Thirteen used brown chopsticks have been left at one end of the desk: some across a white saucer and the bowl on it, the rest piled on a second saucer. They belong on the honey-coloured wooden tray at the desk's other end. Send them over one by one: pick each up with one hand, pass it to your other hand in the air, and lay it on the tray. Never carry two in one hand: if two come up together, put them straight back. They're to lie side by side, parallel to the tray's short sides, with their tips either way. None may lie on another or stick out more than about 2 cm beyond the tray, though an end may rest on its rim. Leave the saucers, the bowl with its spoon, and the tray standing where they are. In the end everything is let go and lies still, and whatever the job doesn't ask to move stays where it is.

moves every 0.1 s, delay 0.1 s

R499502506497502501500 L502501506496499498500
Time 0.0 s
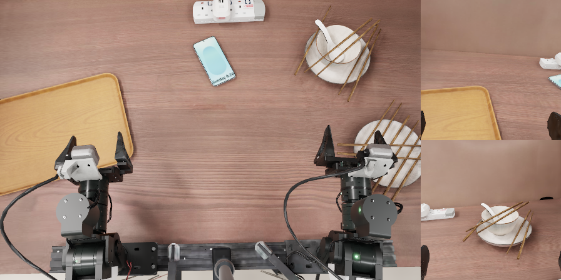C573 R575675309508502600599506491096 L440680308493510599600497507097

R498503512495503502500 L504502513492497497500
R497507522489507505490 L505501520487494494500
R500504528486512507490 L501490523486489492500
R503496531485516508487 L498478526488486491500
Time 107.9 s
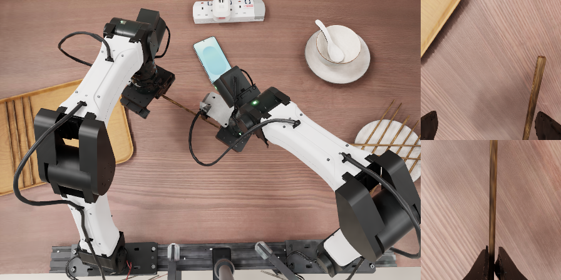C573 R511705317476596515554501584003 L467700334499600492554507584077

R484485504503495505497 L515495509506495499500
R484485504503495505497 L512497505504496499480
R484485504503495505497 L510498505504497499480
R484485503503495505497 L509498504504498499490
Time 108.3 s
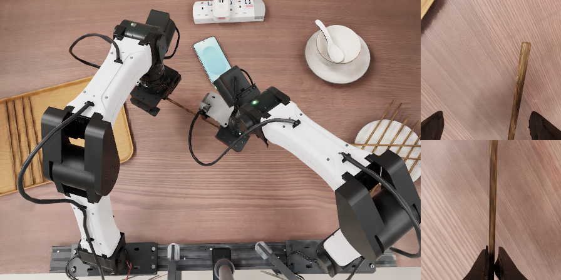C573 R511705317476596515554501584003 L471702335499600494552506585058

R484485504503495505497 L509497504504498499500
R487488502502496504497 L510497505504498499500
R489489501501496504497 L510497505504498499500
R489490501501496504497 L508495505504498499500
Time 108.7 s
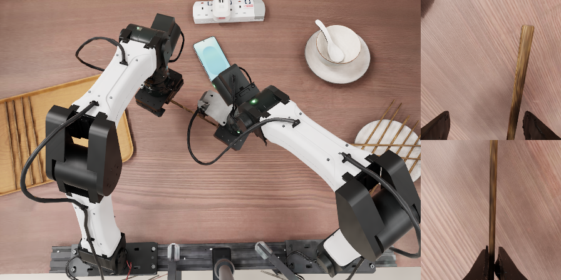C573 R509704317474595515552501585003 L473704334499600493551506586058

R490490501501497504497 L506493505504498499500
R491491500501497503497 L504491507505498499500
R491491501501497503497 L504491507505499499500
R491491501501497503497 L504490507504499499500
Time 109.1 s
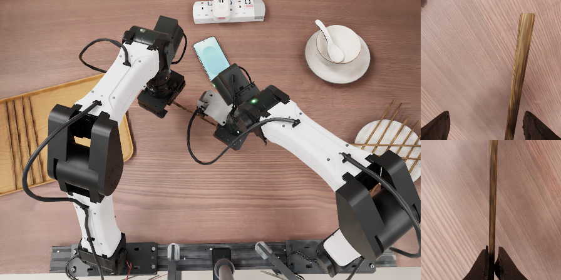C573 R509703317474595515552501585003 L473705334499600493551506586058

R491491501501497503497 L504490507504499499500
R491491501501497503497 L504489507505499499500
R491491501501497503497 L504489508505499499500
R493493499501498502497 L504488507505499499500
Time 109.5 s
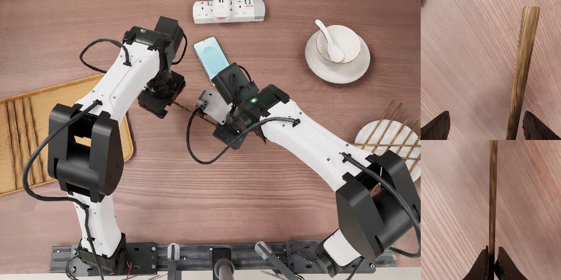C573 R508702318472595516551501586003 L473705334499600493551506586058

R495496498 L504488507505499499500
R498498498 L504488507505499499500
R499498499 L504488507505499499500
R499498499 L504488507505499499500
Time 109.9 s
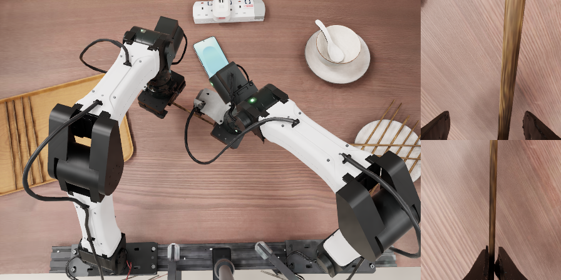C573 R507702318471594516550501586003 L473705334499600493551506586058

R499498499 L503489507505499499500
R499498499 L502489507505499499500
L501489506504499499500
L501489506504499499500
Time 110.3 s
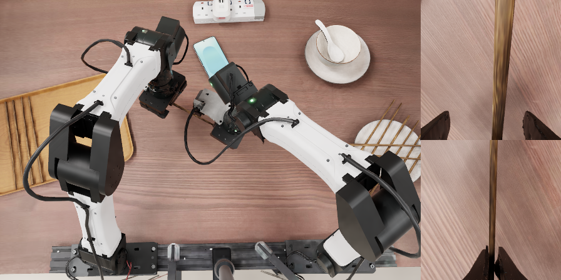C573 R507702318471594516550501587003 L474705334499600494550506586058

L501489506504500499500
L501489506504500499500
L501489506504500499500
L501489506504500499500
L501489506504500499500
L501489506504500499500
L501489506504500499500
L501489506504500499500
L501490505503500499500
L500492503
